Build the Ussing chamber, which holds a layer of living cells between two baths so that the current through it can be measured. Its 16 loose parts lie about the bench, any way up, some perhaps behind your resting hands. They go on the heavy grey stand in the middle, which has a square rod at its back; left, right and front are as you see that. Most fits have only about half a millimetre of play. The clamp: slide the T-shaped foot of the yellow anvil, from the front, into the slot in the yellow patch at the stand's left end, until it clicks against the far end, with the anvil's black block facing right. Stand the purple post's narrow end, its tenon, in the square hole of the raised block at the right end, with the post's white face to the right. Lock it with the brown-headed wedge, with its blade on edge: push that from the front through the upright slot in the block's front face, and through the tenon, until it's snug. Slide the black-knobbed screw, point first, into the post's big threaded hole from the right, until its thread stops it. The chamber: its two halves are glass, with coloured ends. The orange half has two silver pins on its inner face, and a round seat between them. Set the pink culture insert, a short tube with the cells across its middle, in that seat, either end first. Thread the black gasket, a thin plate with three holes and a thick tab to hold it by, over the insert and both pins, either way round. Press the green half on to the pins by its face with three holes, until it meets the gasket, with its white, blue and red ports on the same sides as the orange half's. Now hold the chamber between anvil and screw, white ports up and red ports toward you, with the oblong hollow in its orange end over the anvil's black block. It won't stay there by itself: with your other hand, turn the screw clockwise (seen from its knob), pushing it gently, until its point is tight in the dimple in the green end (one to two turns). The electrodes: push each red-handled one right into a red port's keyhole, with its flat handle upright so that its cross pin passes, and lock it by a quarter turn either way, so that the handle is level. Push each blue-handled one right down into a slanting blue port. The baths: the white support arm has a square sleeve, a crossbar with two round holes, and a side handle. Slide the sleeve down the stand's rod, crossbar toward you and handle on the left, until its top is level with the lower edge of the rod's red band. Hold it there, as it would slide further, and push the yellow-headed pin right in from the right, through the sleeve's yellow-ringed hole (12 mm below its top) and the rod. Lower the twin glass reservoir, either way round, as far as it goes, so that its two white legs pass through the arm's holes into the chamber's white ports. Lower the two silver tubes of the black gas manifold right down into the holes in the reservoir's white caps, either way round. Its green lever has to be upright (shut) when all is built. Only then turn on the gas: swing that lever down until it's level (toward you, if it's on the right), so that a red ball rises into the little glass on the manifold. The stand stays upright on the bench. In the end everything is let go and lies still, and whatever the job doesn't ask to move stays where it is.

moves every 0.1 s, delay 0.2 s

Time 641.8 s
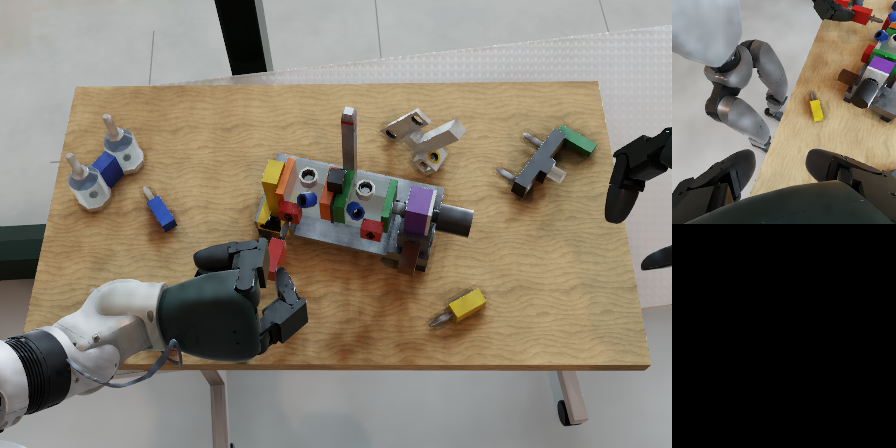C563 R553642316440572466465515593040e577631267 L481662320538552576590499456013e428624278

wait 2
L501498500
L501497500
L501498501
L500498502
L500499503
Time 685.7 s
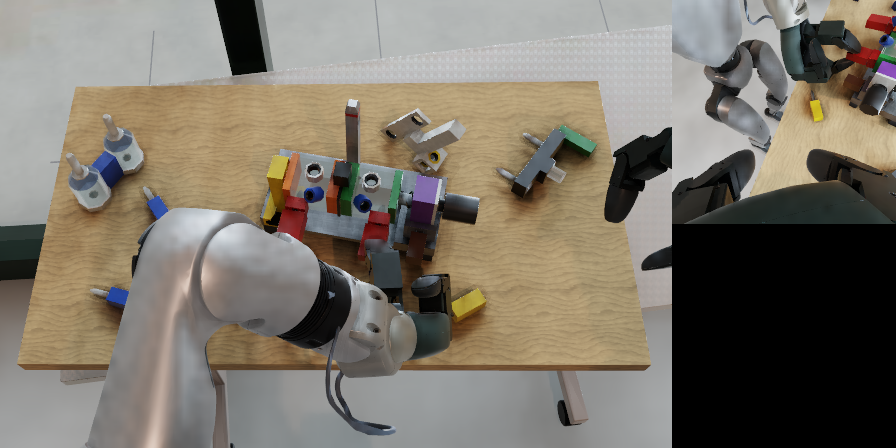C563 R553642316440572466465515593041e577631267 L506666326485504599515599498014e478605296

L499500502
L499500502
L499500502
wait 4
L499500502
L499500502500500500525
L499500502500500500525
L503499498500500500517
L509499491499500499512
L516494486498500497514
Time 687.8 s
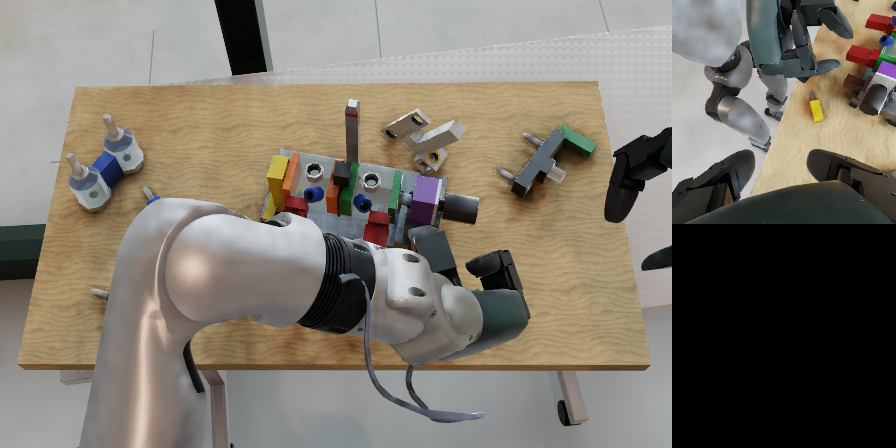C563 R553642316440572466465515593041e577631267 L519650320471535589546587481032e476596293

L496482513482482472505
L487487518483480472505e466510505
L481489521484480473505e465513504
L472493524486479474505
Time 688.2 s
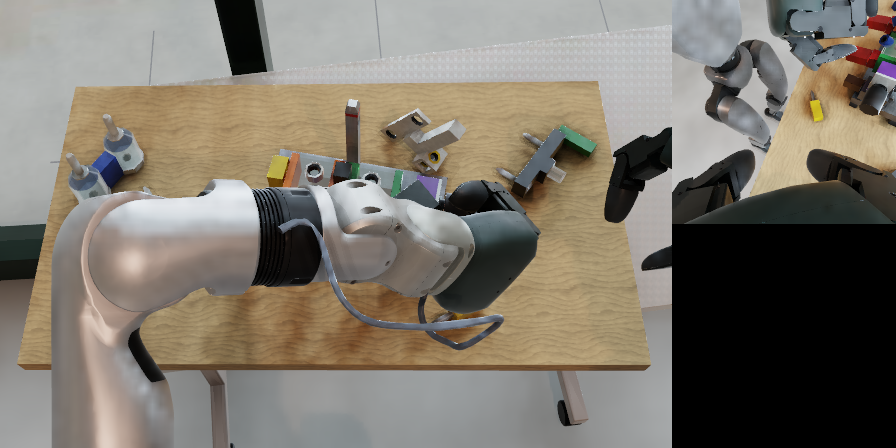C563 R553642316440572466465515593041e577631267 L515644326466562571575563480032e466596294

L466495525488478474505
L457501526490476475505
L452505527491476475505
L446510524494476477505
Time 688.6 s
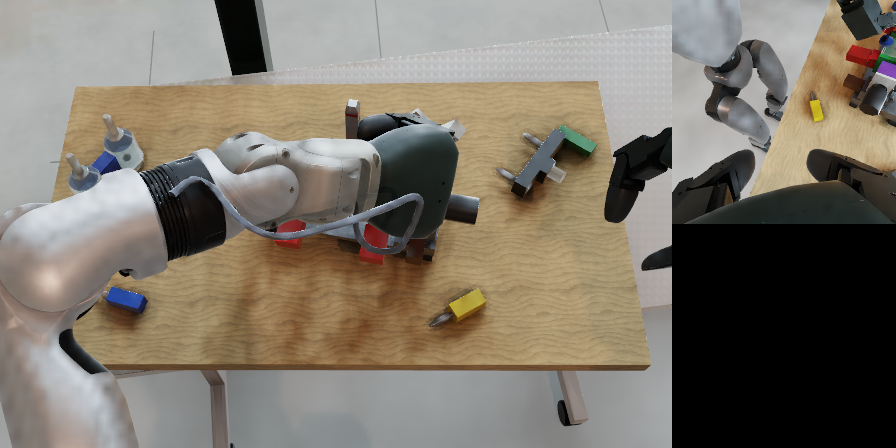C563 R553642316440572466465515593041e577631267 L498644338469583546594534501032e451602293

L444514522496476479505
L443519517498477482505
L443522515498478484505
L444526511500480486505
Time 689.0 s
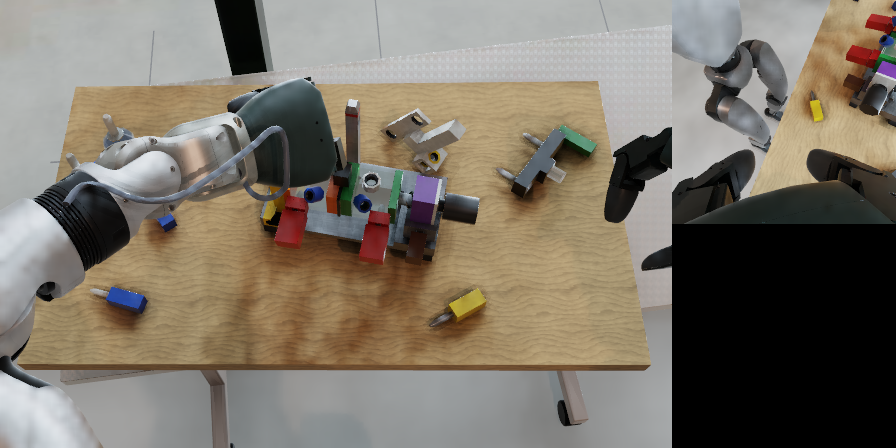C563 R553642316440572466465515593041e577631267 L478650345476592532595515526032e440608289

L446529508501480487505e484524489
L455530504502483490505e487525490
L464527504504486491505
L476520505506490494505
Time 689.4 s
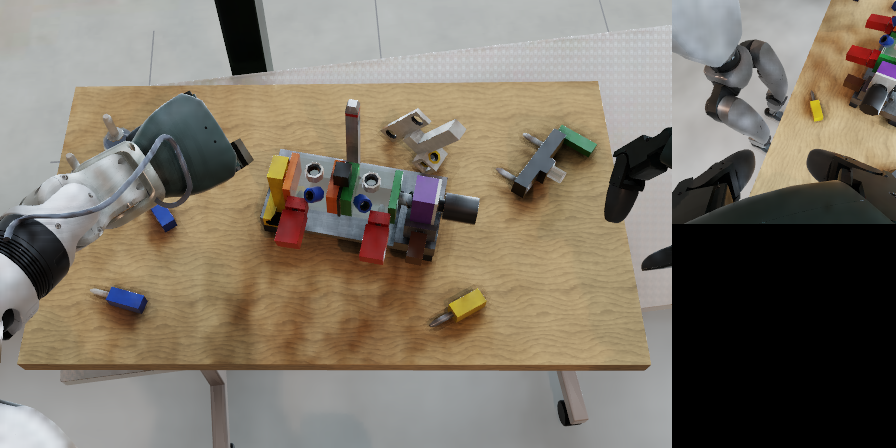C563 R553642316440572466465515593041e577631267 L456663346482596522586504550033e434615285

L481519503505491496505
L491514504503495497505
L497509505503498498500
L500503505
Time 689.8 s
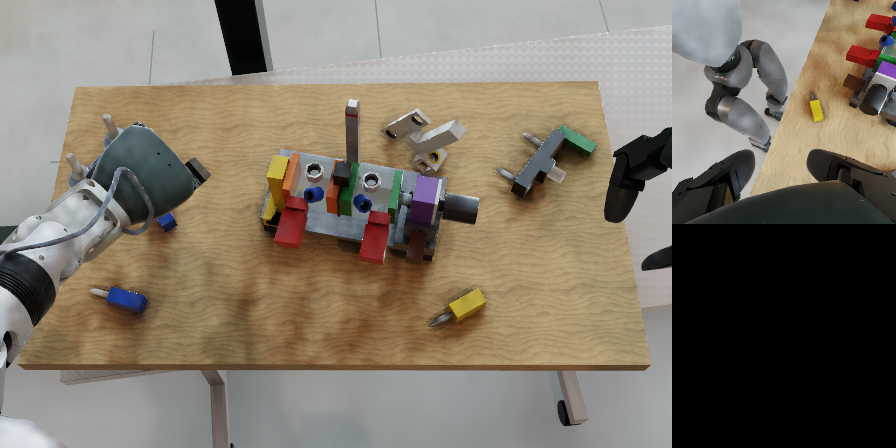C563 R553642316440572466465515593041e577631267 L448672347483596524581499559033e433622284

L501501502
hold
L502499501
L502499501
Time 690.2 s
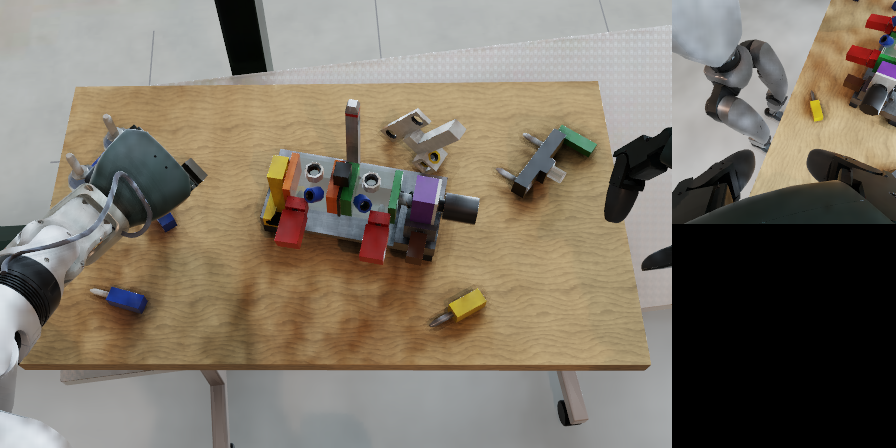C563 R553642316440572466465515593041e577631267 L448673347484595525580498559033e434623284

L502499501
L502499501
L501499501
hold
hold
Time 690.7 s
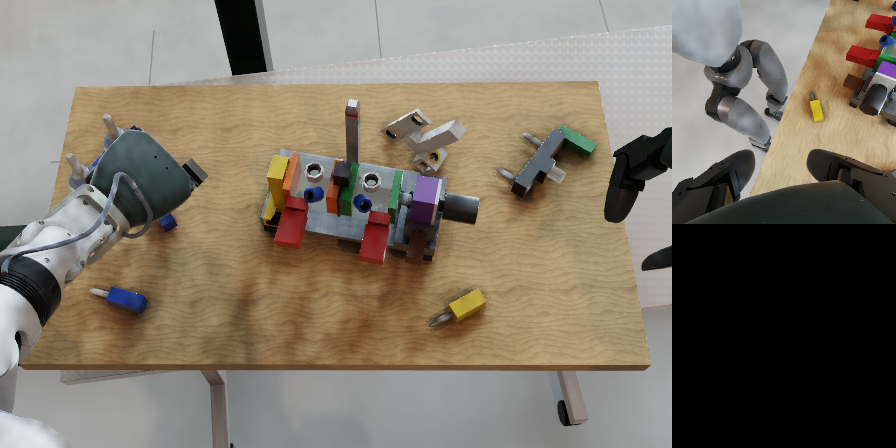C563 R553642316440572466465515593041e577631267 L448673347484595526581497559033e434623284

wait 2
L500503501
L499507501
L497509502
L496509502
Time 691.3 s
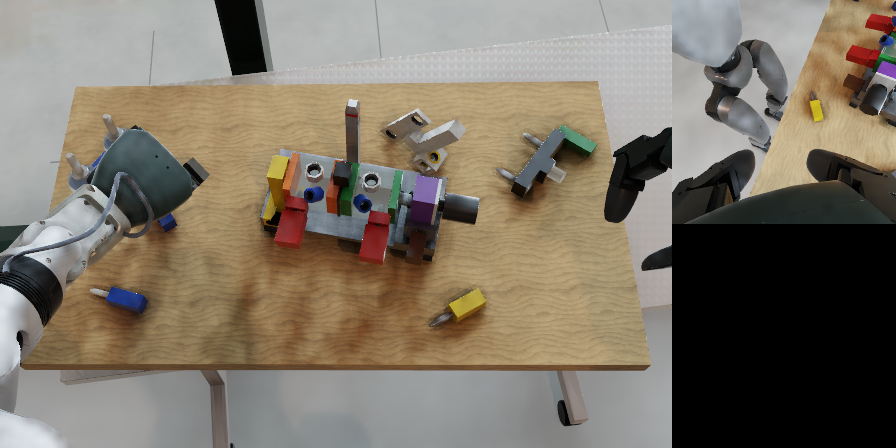C563 R553642316440572466465515593041e577631267 L448673348485595526581497559033e434624285

L496506502
L497505500
L497504499499500501488
L498505499499500500488
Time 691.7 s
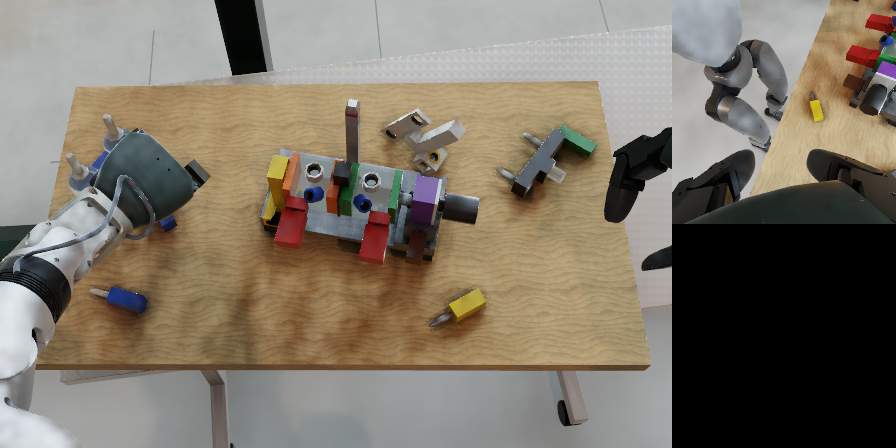C563 R553642316440572466465515593041e577631267 L448675349485595526580496559033e436626286

L498503499499500500470
L498502499499500501473
L500502498499500501485
L499502498499500501490
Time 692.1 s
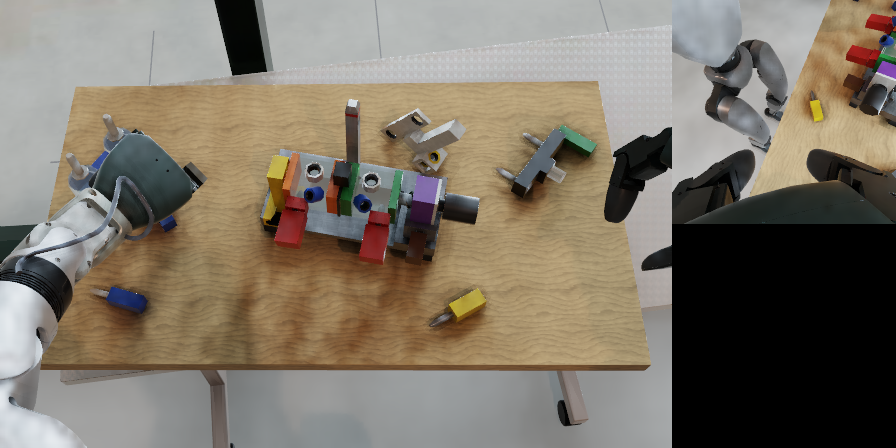C563 R553642316440572466465515593041e577631267 L448676349486595526580496559014e436626286

L500502498499500501490
L499502498499500501490
L499497498
L500493499
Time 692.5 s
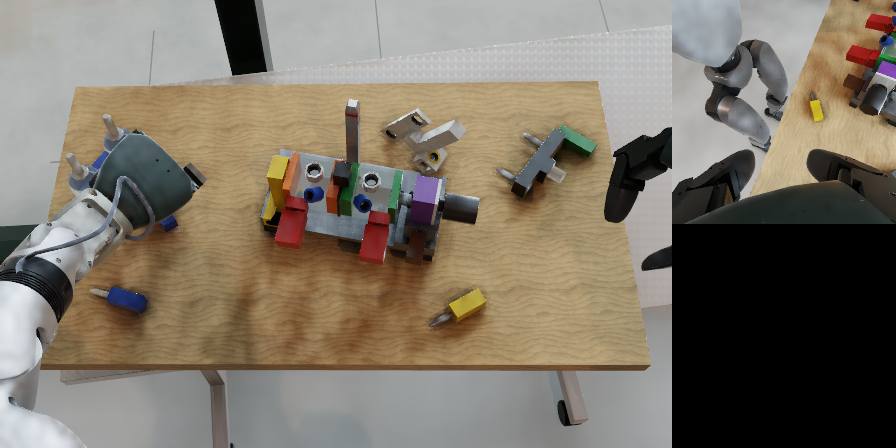C563 R553642316440572466465515593041e577631267 L447676349485595526580496560014e435626286

L501487499
L502480502
L503484502
L504491503
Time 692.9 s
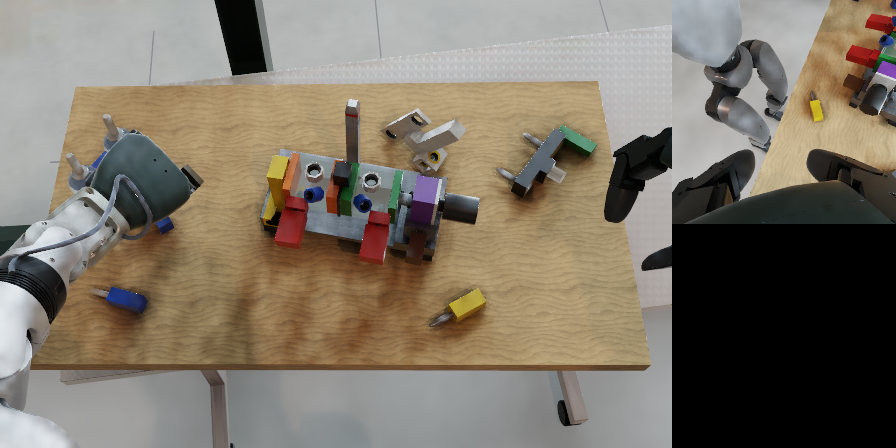C563 R553642316440572466465515593041e577631267 L446674348483596524580499560014e435624285

L503494503
L502494504
L502494504
L502494504
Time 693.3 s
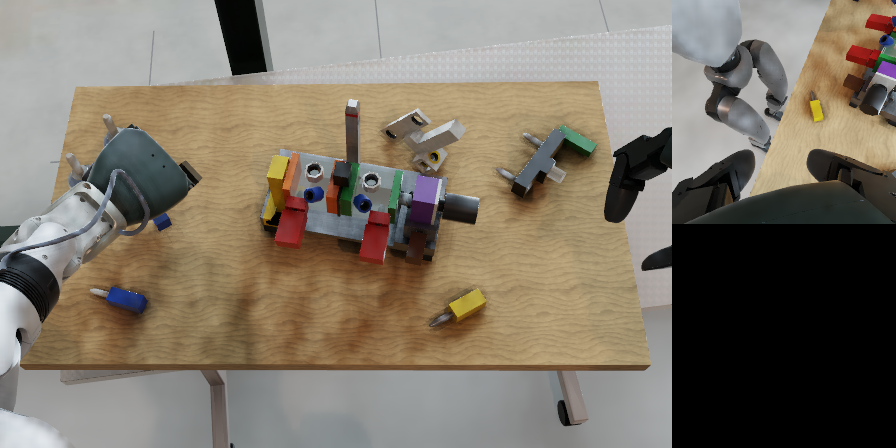C563 R553642316440572466465515593041e577631267 L447673347483596524580500559014e434623285

L502496503
L501497502
L500498502
hold
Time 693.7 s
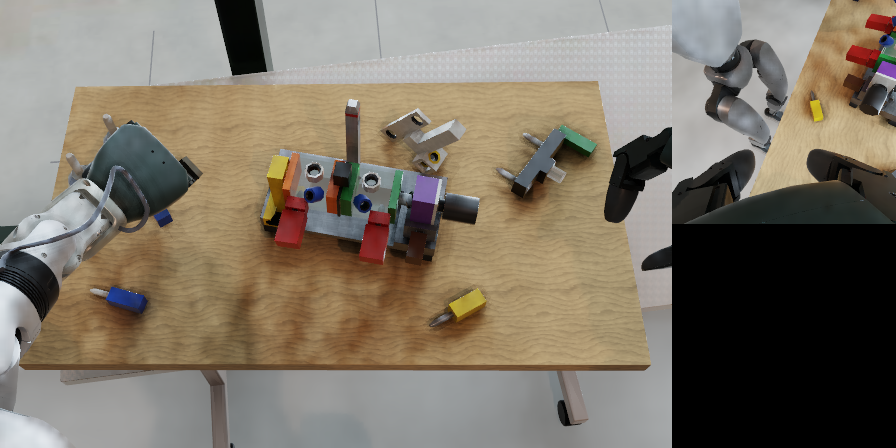C563 R553642316440572466465515593041e577631267 L447671348484596525580498560013e434623285

hold
hold
hold
L503496499499501497490
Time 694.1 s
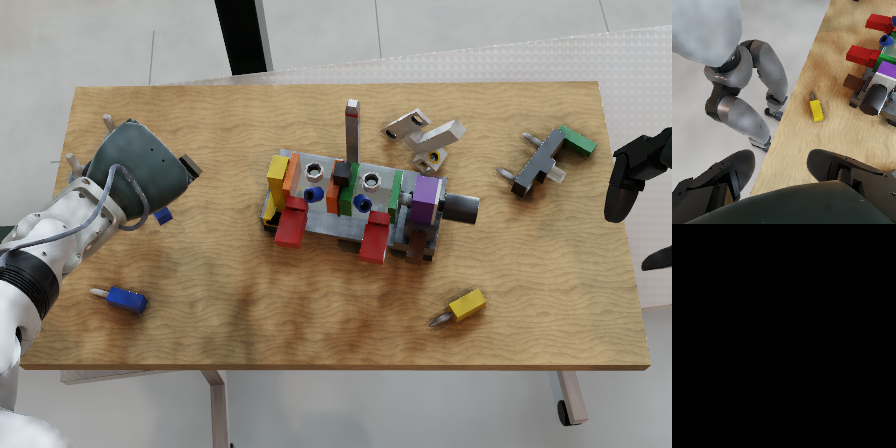C563 R553642316440572466465515593041e577631267 L447671348484595525580498560013e434622285

L506493498497501495490
L517485493495501492490
L526480489493501490490
L543474482490503486490
L556471479489504484490
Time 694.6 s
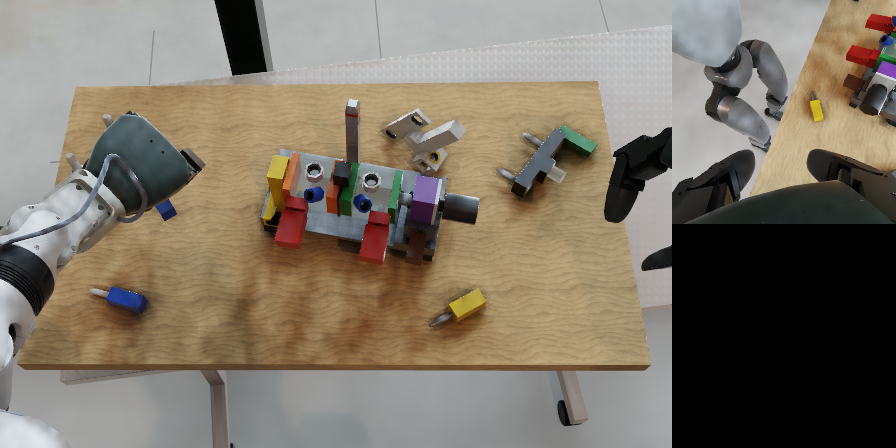C563 R553642316440572466465515593041e577631267 L453665346494598520580493560013e433619284

L563469476489503483490
L565469475488503483490
L566470474488503482490
L565471475488504482490
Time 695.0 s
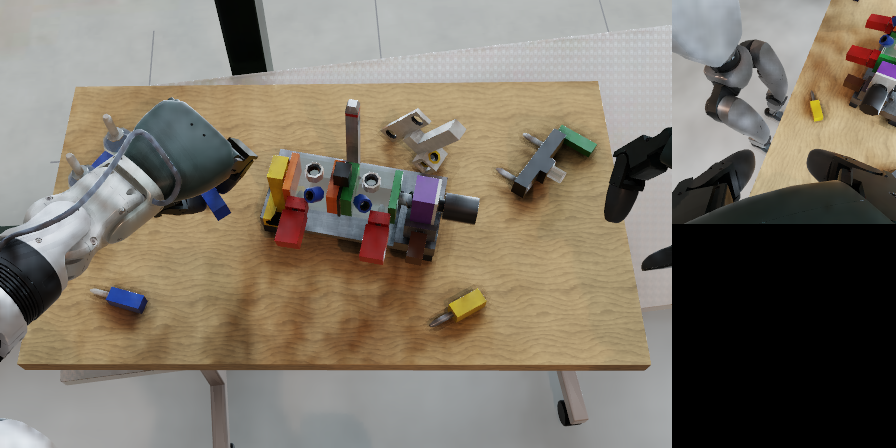C563 R553642316440572466465515593041e577631267 L473654339514599507579485559013e433616284

L562476476488504483490
L557480478489504484490e514509514
L547487482490503486490e514513512
L540491487491502487490
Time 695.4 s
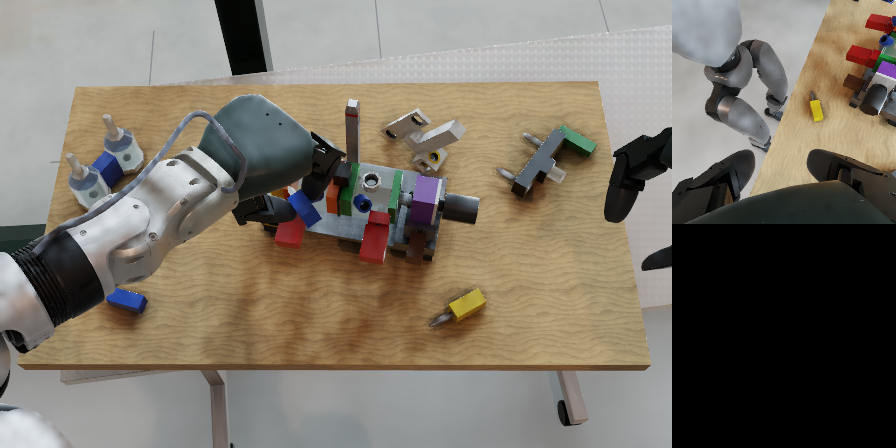C563 R553642316440572466465515593041e577631267 L493647333531595493578478558013e436616287

L527499494493501489490
L518508497494502490490
L507511502497501494490
L502509504499501497490
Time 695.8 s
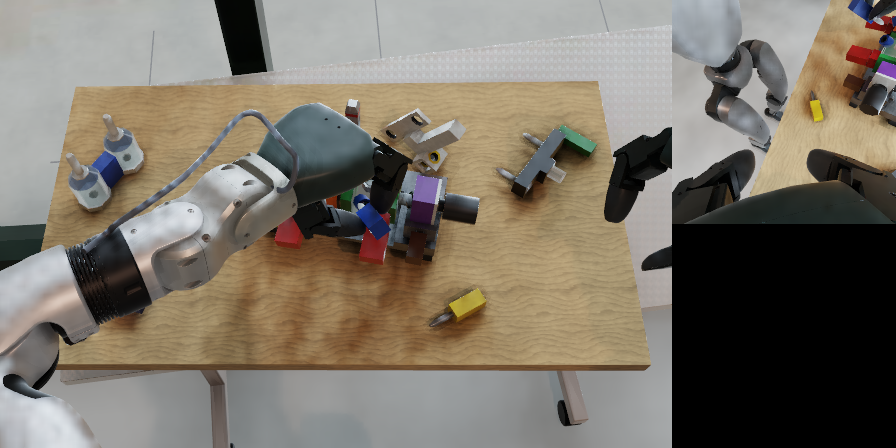C563 R553642316440572466465515593041e577631267 L504647329544588483576473559013e440619290

L500505503
L500504500
L500503498
L501502498
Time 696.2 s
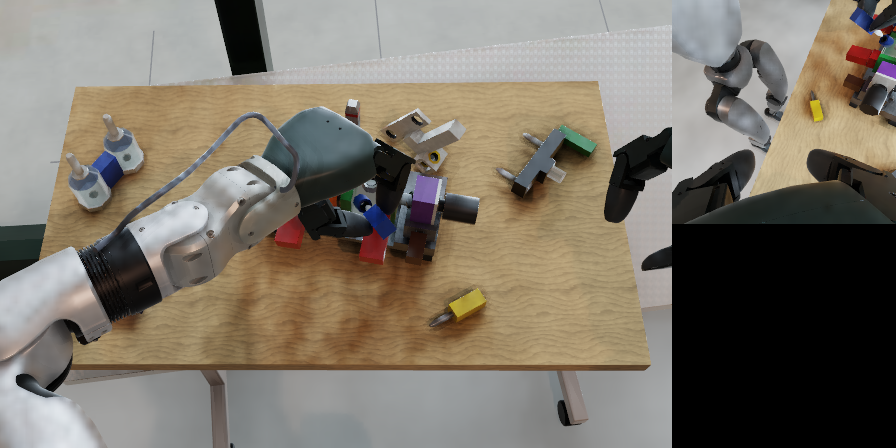C563 R553642316440572466465515593041e577631267 L505649331547587482575471559013e441622291

L501502498
L500502498
L500501498
hold
hold
